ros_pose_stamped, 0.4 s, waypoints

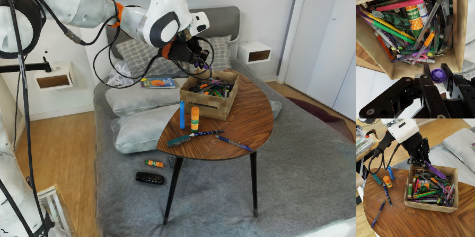R 718 135 191, 52 13 -84, -29 96 -3, 18. Camera 146 -535 557, 46 67 -58, 81 -58 -2
pose: {position: {x: 0.7185, y: 0.1350, z: 0.1909}, orientation: {x: -0.144, y: 0.949, z: 0.026, w: 0.278}}
gripper: {position: 0.0175}

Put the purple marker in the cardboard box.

pose: {position: {x: 0.7073, y: 0.1456, z: 0.1845}, orientation: {x: -0.112, y: 0.943, z: 0.037, w: 0.312}}
gripper: {position: 0.0005}
